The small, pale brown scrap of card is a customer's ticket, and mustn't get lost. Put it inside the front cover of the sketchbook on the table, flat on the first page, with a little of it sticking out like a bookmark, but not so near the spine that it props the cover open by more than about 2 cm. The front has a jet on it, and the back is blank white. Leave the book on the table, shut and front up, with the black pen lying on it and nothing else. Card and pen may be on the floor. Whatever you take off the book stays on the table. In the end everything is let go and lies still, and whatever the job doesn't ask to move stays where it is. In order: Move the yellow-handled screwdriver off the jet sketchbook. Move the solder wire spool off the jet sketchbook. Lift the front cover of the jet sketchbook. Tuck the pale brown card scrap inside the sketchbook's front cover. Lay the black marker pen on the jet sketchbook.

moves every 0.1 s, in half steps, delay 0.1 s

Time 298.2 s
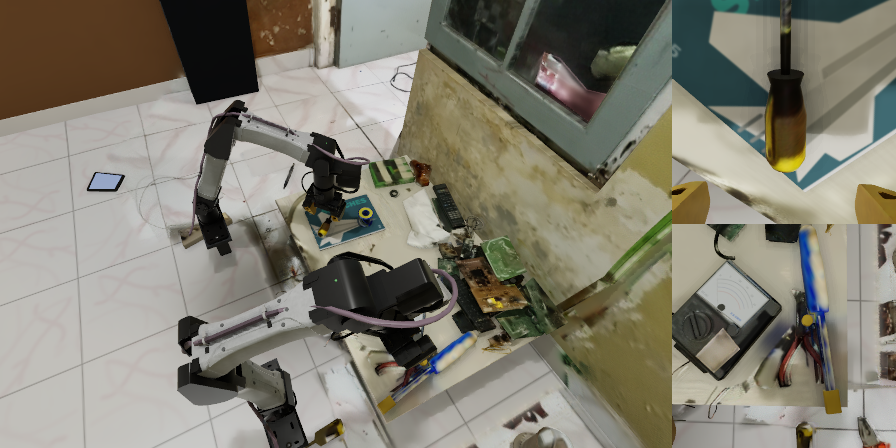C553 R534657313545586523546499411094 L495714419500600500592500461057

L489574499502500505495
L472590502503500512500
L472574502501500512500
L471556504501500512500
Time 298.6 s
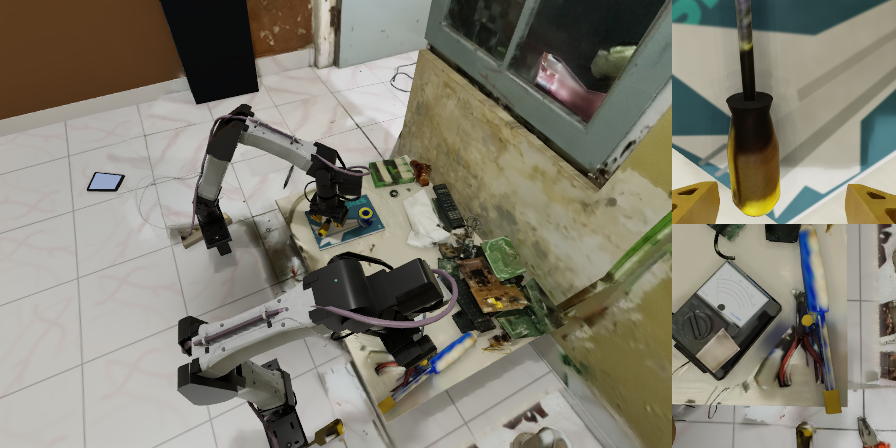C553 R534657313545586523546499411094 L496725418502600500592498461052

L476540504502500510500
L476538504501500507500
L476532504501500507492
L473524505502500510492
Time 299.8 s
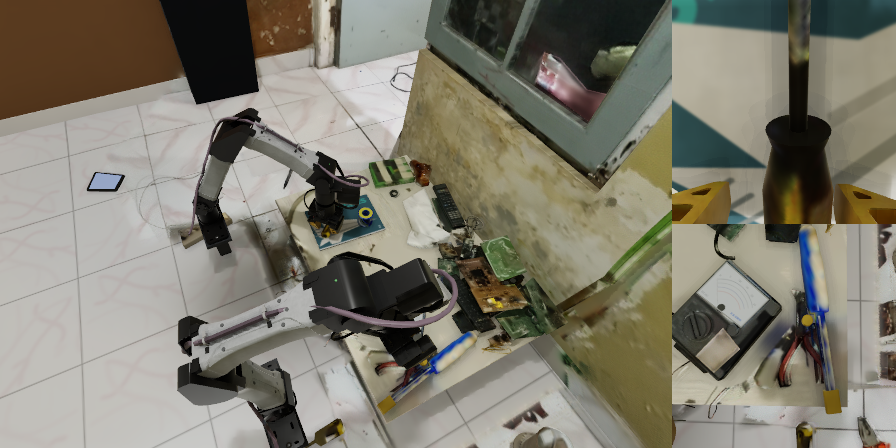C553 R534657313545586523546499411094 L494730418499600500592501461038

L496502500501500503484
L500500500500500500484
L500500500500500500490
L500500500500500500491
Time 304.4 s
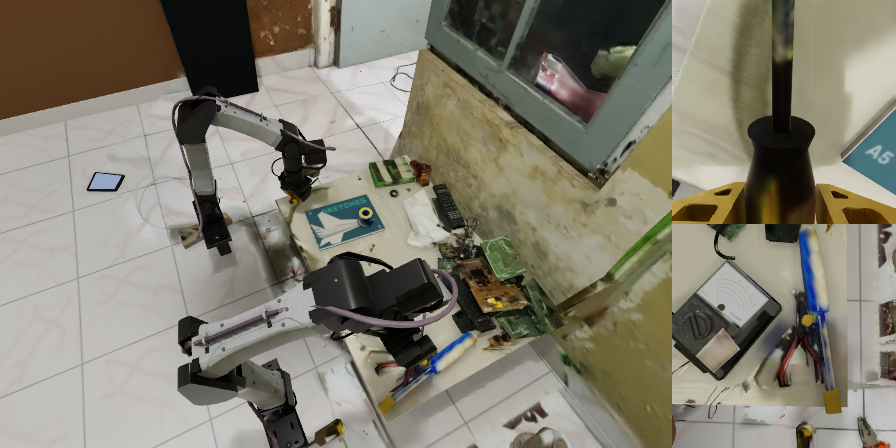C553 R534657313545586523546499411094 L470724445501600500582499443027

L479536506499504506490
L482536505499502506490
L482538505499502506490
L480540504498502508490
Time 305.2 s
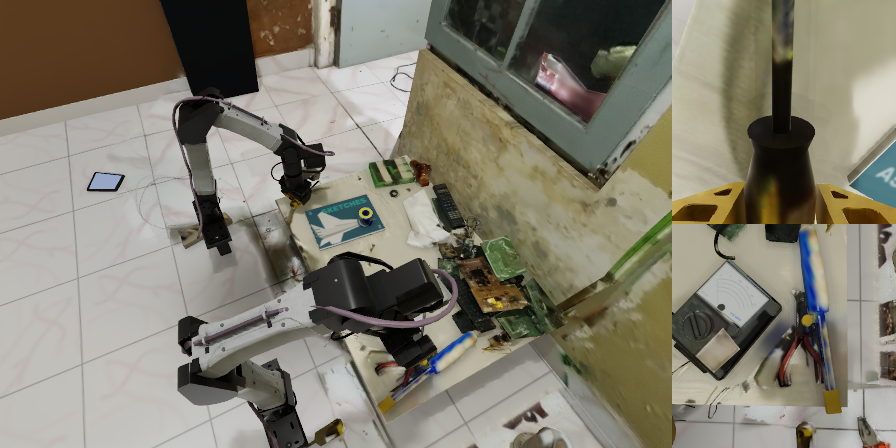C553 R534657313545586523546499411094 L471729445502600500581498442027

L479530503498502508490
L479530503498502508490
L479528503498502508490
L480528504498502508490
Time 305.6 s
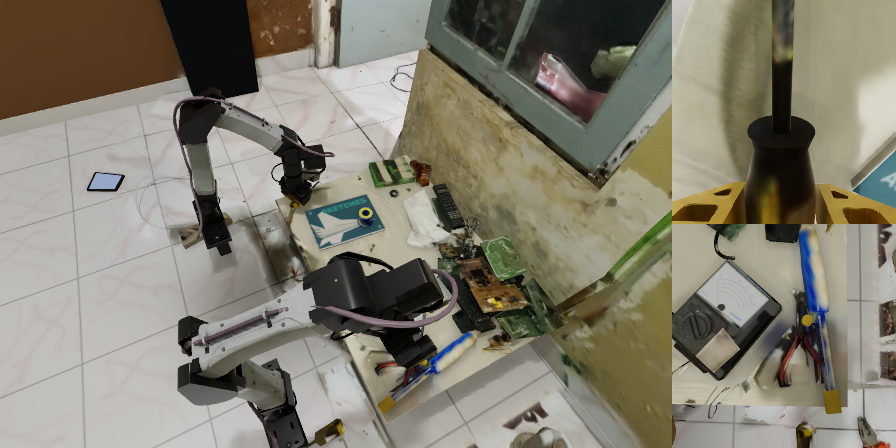C553 R534657313545586523546499411094 L470730446502600500581499442027

L483522503498502508490
L490514502
L497506501
hold
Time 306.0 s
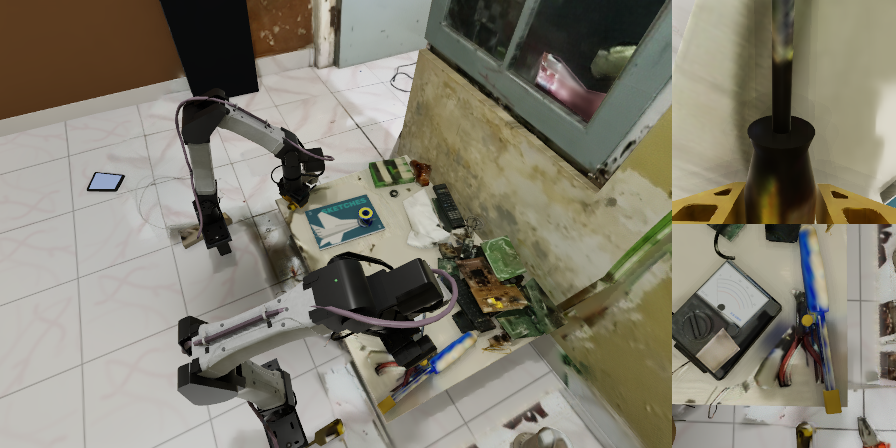C553 R534657313545586523546499411094 L468732446498600499581501441027

hold
L500502500500500500520
L500502500500500500520
L498500499500500500513
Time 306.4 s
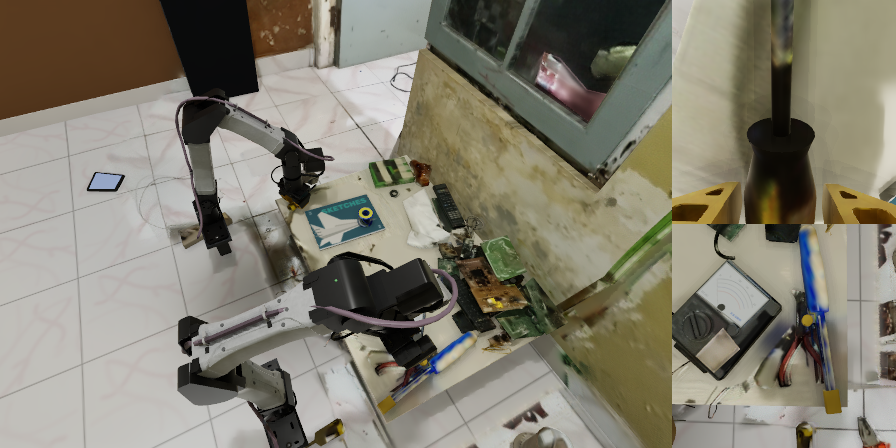C553 R534657313545586523546499411094 L468732446499600499581501441039

hold
hold
hold
L500474500
L500448500
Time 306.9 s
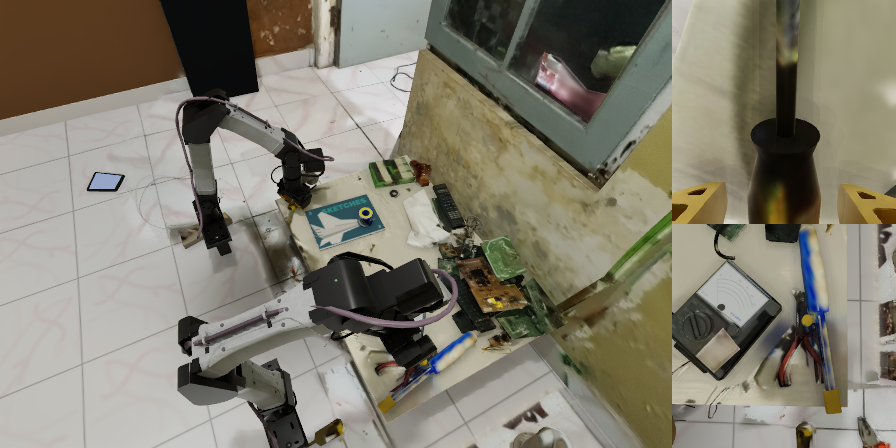C553 R534657313545586523546499411094 L468733446498600499581501441045

L514428498502502496539
L542412500504504487538
L573422491507514481517
L587438480507522481500
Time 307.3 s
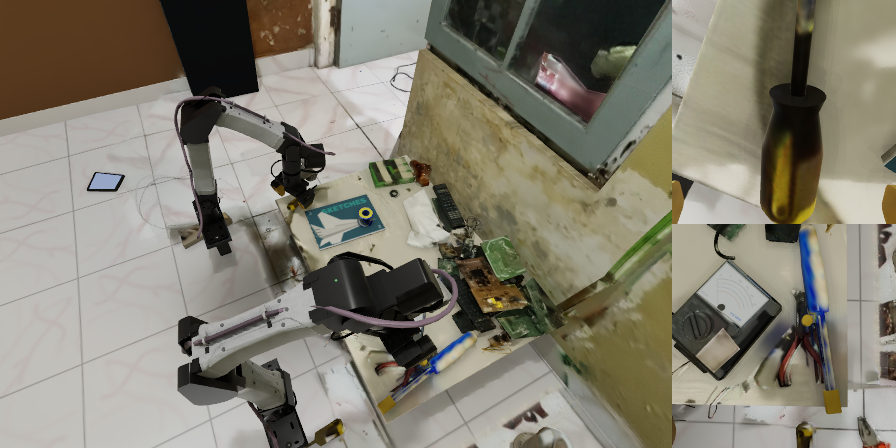C553 R534657313545586523546499411094 L469725445495600499580503440083

L580456477508524484500
L577470475507524490500
L578476476508526493500
L578474476509526491500
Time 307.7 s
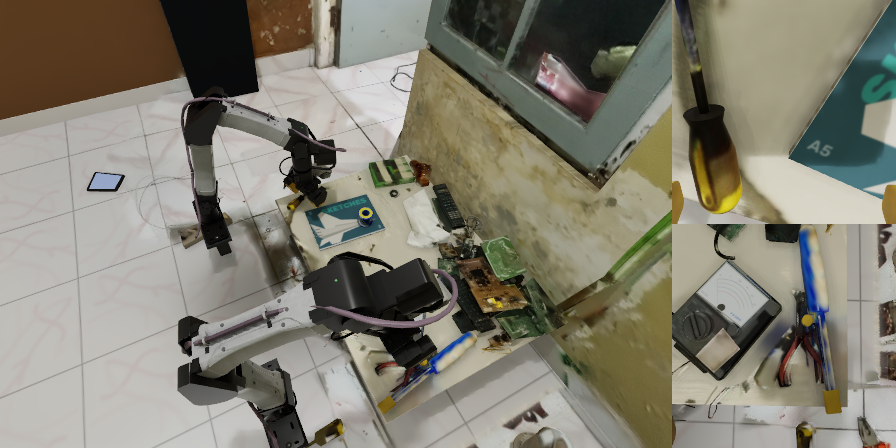C553 R534657313545586523546499411094 L480720442502600500573499432083

L578472476509526491500
L581470475509528491500
L578472476509526491500
L579472474509528491500
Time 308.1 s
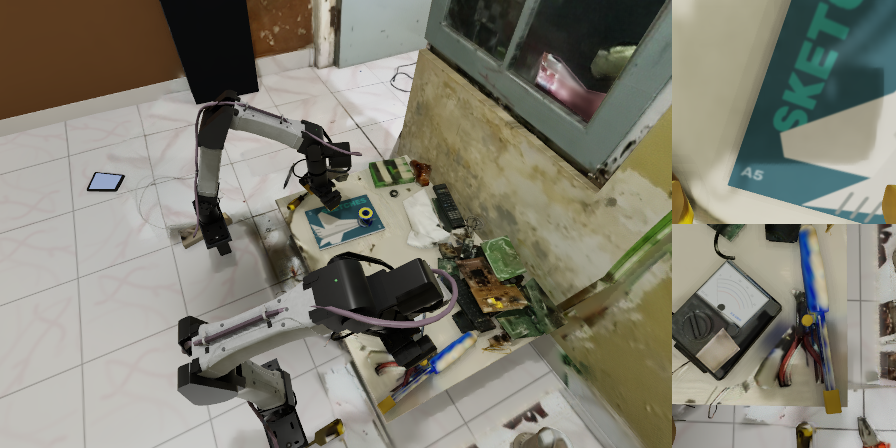C553 R534657313545586523546499411094 L494718437506600502562498422083

L582472473509528491500
L578474473509526491500
L578474471509528491500
L576472472509528491500
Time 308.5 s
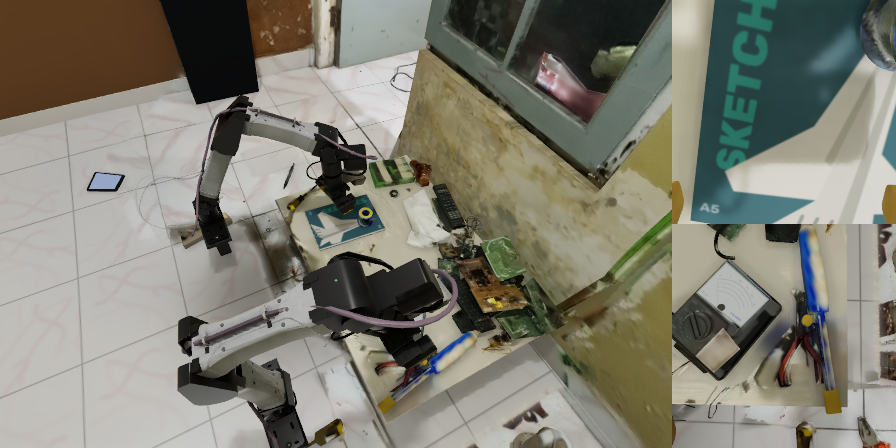C553 R534657313545586523546499411094 L505716433510599504551498414083

L575474474510526489500
L550478480508520493500
L542480483507518495500
L539480483507516495500
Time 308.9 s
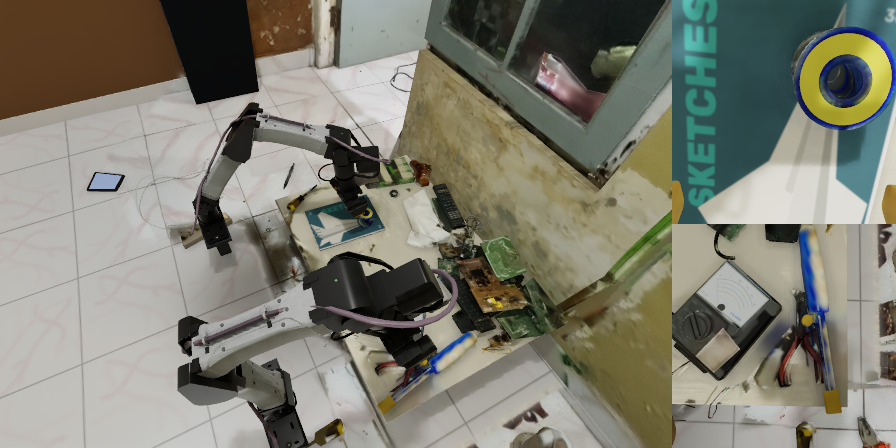C553 R534657313545586523546499411094 L514714430513599505542499409083

L542482483505514494500
L536484484505514494500
L531486486504512495500
L527486486504510495500
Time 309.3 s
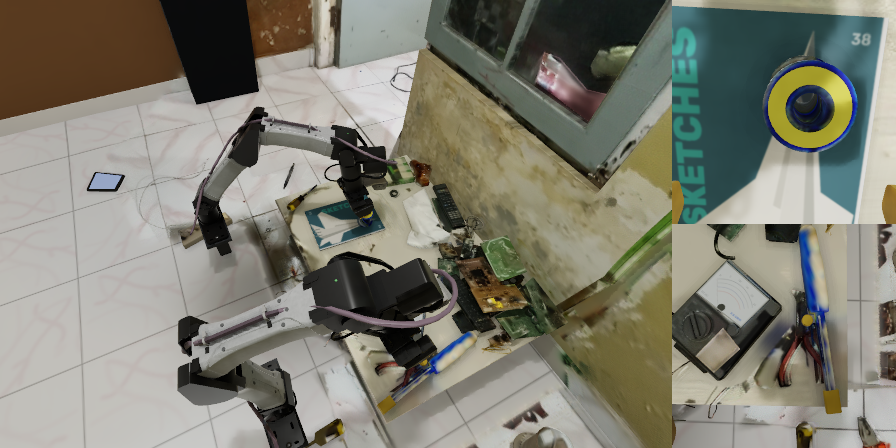C553 R534657313545586523546499411094 L519713429515599505537499407083

L525486485504510495500
L523486485504510495500
L525486485504508495500
L520486487504508495500
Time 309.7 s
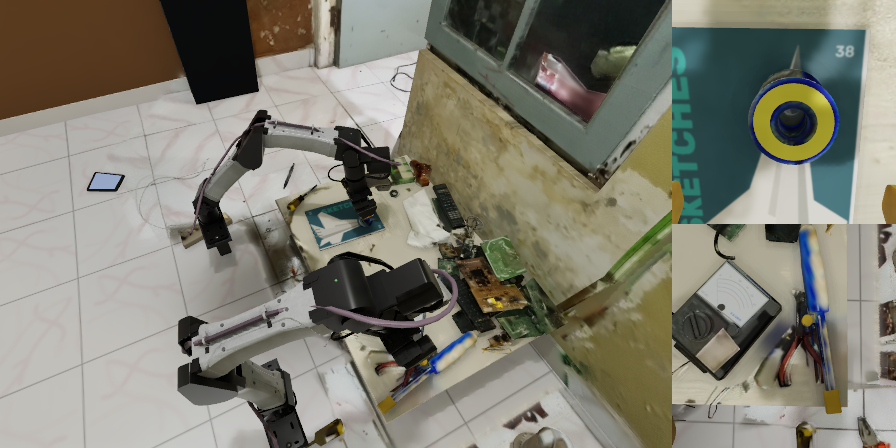C553 R534657313545586523546499411094 L522712428516599505534499406083

L514488489504506497500
L509488491504504497500
L509490491504504497500
L508490493
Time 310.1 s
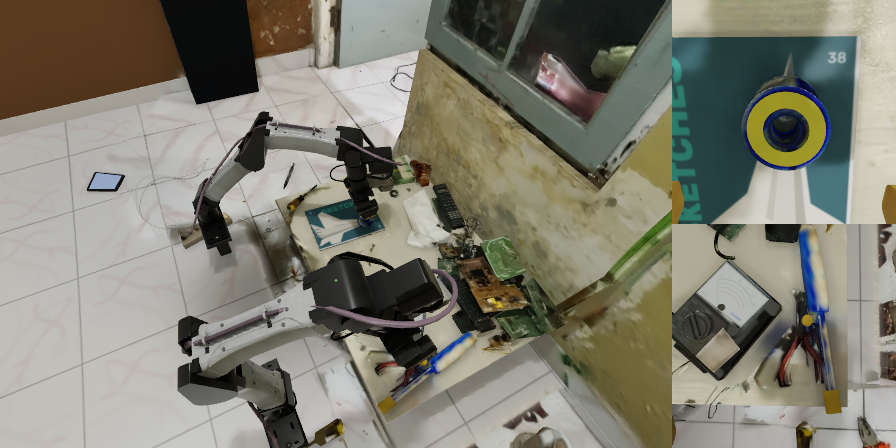C553 R534657313545586523546500411094 L523712427516599505532499405083

L509490491
L506492492
L504496497
hold
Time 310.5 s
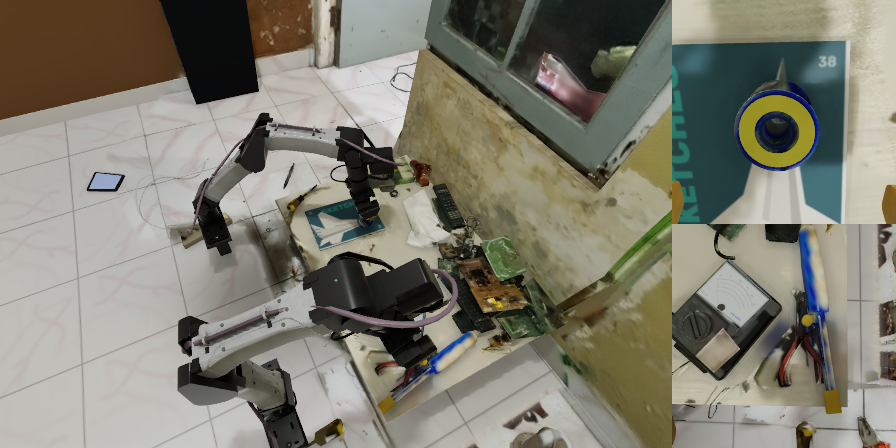C553 R534657313545586523546500411094 L524711426518598505531500405083

hold
hold
hold
L508520506
L517542511
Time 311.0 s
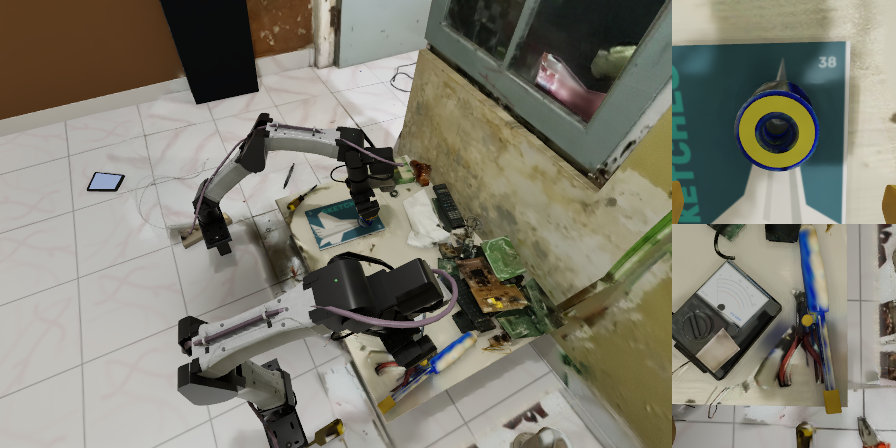C553 R534657313545586523546500411094 L524711426517598506530500405083

L521560512500498500492
L516568512499498502492
L502568514500498504494
L491570514
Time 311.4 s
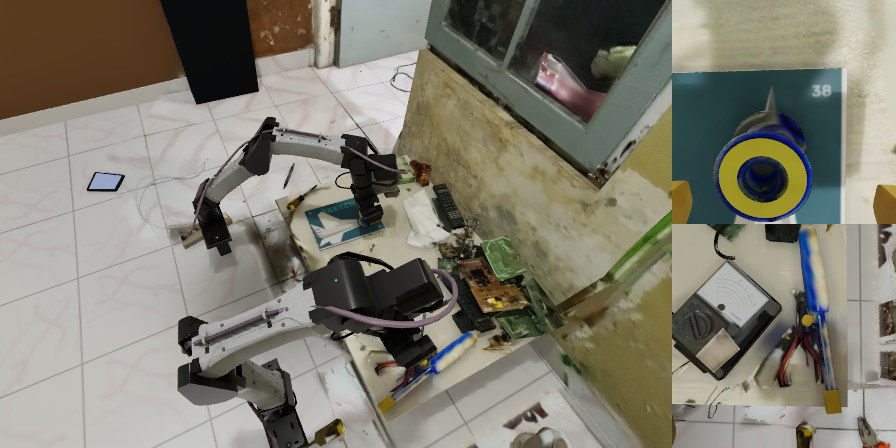C553 R534657313545586523546500411094 L528718426520598506530500405075

L488558512499498506500
L486548511499498506500
L488532510500498504492
L490524511500498504492
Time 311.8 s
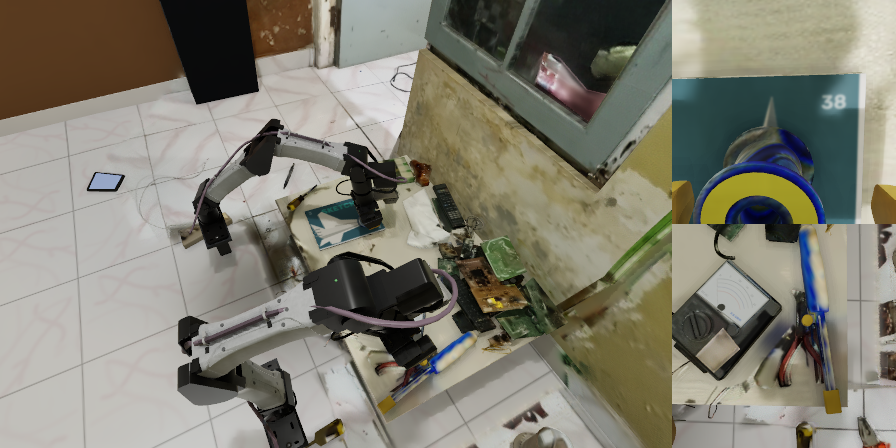C553 R534657313545586523546500411094 L528725426519598506530500405070

L491518509500498504490
L491518509501498503493
L491516509
L491516509
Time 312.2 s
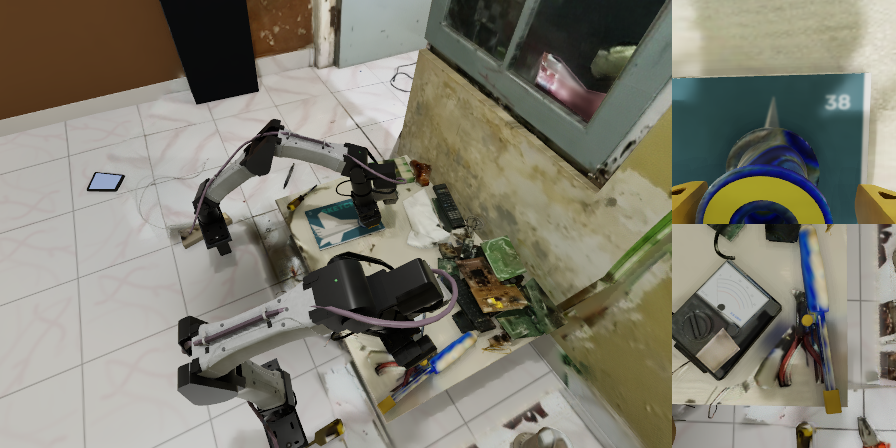C553 R534657313545586523546500411094 L528726427519598506530501405060

L492510507
L497504505
L499500502498500499492
L500498500498500499492
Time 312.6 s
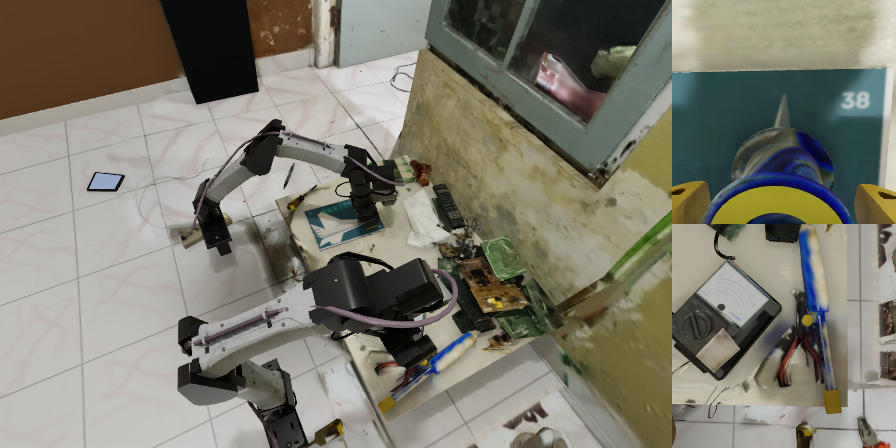C553 R534657313545586523546500411094 L527728428517598507531501405056

L500496500498500499484
L501494498498500499484
L501494498498500499486
L501494498498500499492
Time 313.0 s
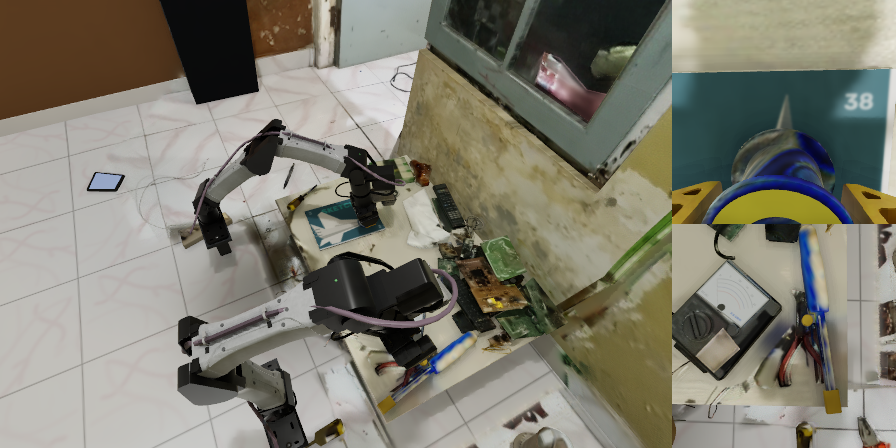C553 R534657313545586523546500411094 L527728428517598507531501405049

L501494498498500499492
L501480498500500500492
L500462500
L504446500
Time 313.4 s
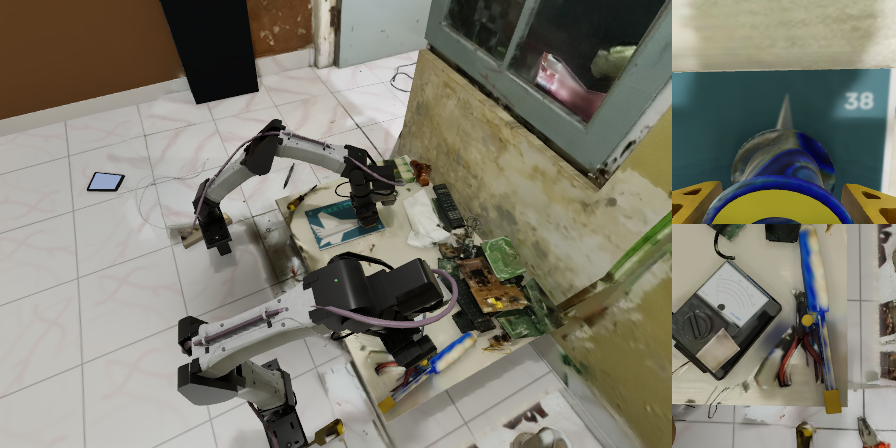C553 R534657313545586523546500411094 L526728428515599507531502405049

L516434499500500491490
L521446499498500490490
L516462499500500491490
L513472500499500493490
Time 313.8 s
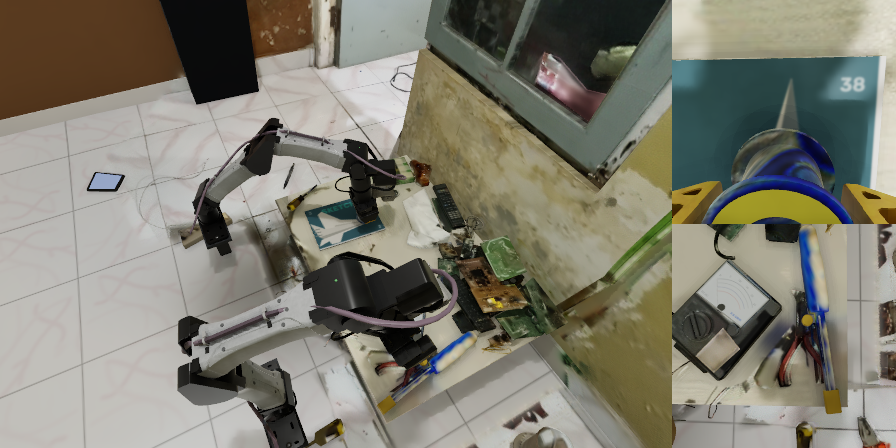C553 R534657313545586523546500411094 L526722428515599507531502405049

L510476498
L510476498
L510476498
L510480498
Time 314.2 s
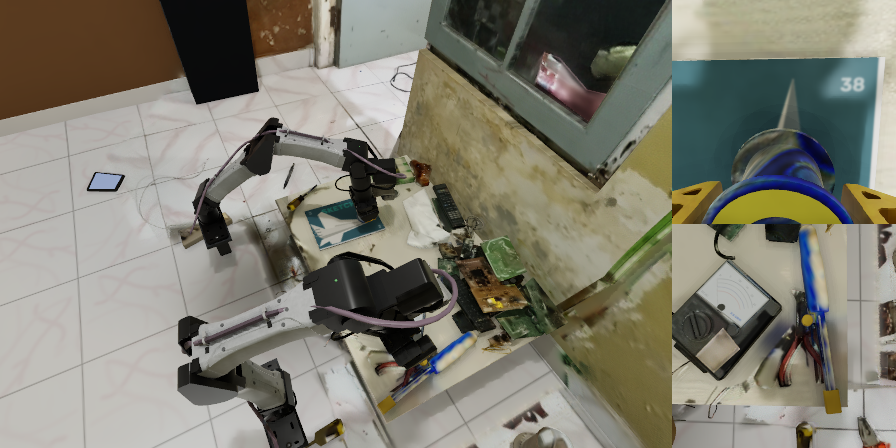C553 R534657313545586523546500411094 L526721428516599507531502405049

L505486498
L504490497
L501492498
L503494499
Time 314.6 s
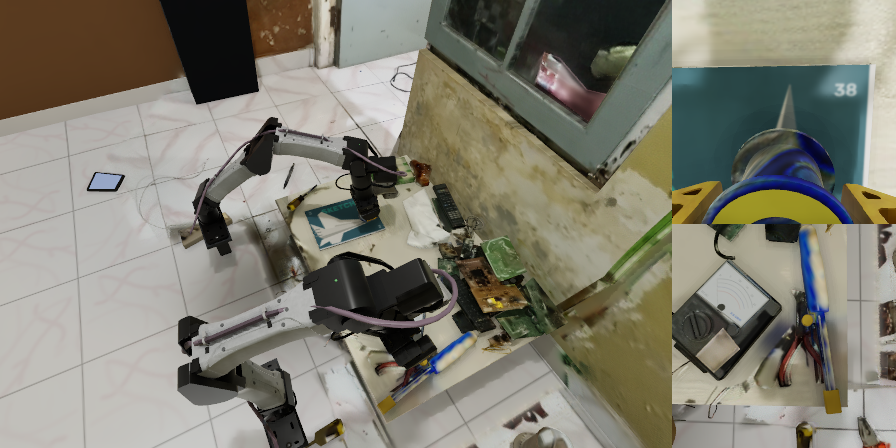C553 R534657313545586523546500411094 L527720428517598507531501405049

hold
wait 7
L495498529500490500490
L492498558500480500490
L488498574500476500490
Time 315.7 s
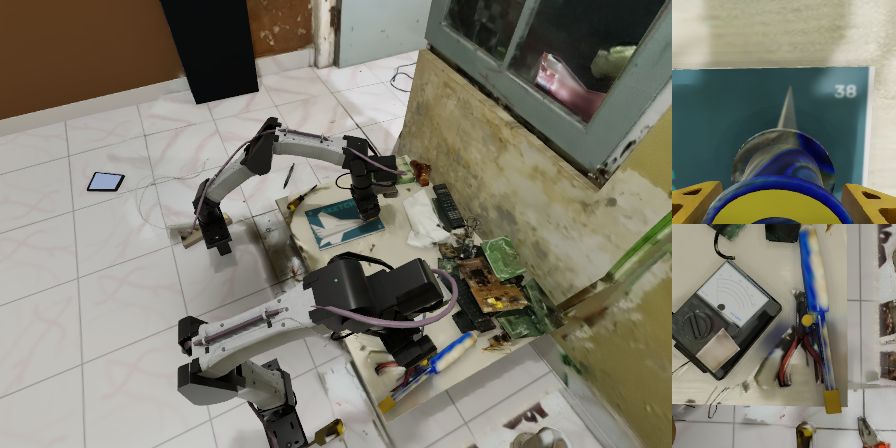C553 R534657313545586523546500411094 L527720430517598507532501405049

L483498585502470501490
L479500583502468501490
L480502573502470501490
L479504574502468501490
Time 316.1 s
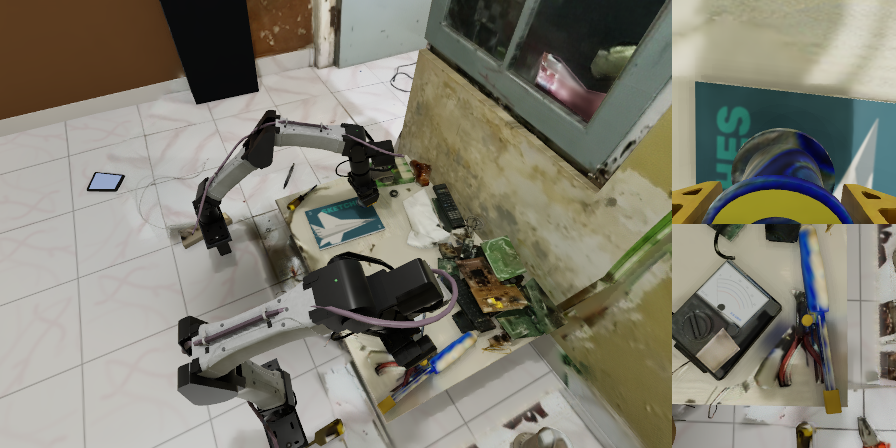C553 R534657313545586523546500411094 L526719443516598508544500410049

L479506581502466501490
L478506576502468501490
L479504581502466501490
L478506583504466502490
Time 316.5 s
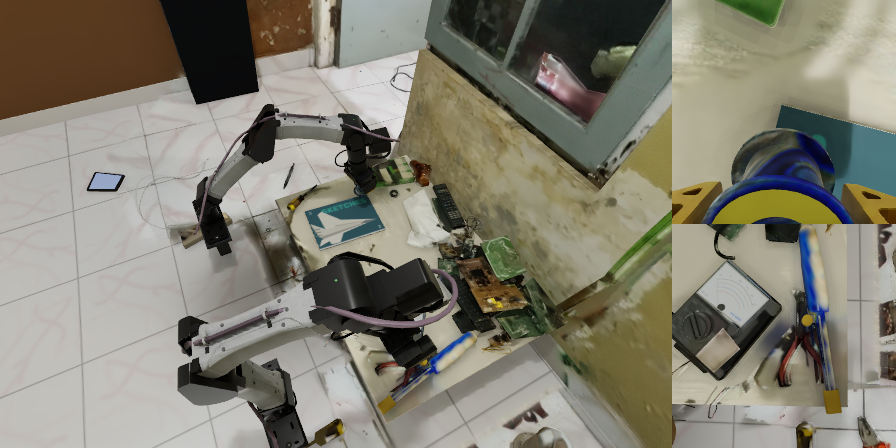C553 R534657313545586523546500411094 L524719456515598510557499418049

L480506577504468502490
L483512572504470502490
L487518563504474502490
L491522547503478504490
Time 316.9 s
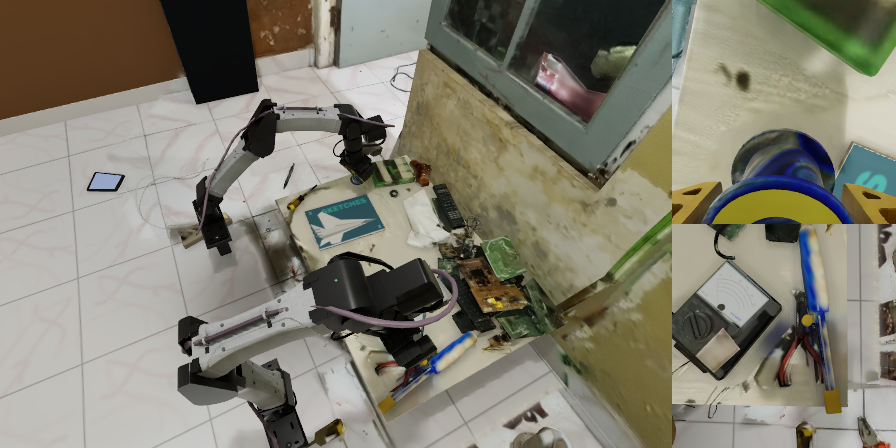C553 R534657313545586523546500411094 L521719468515598512568498427049

L495536529505486504490
L497548514504490506490
L495560506503494508490
L488562503501494512490
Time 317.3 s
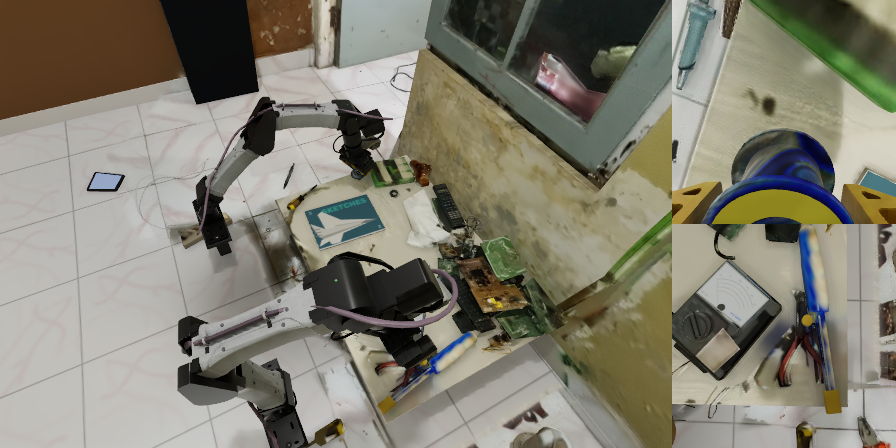C553 R534657313545586523546500411094 L522718472518597514572496431049

L482568500499494515490
L482566500500494513490
L482572500500494513490
L479568501499494515490
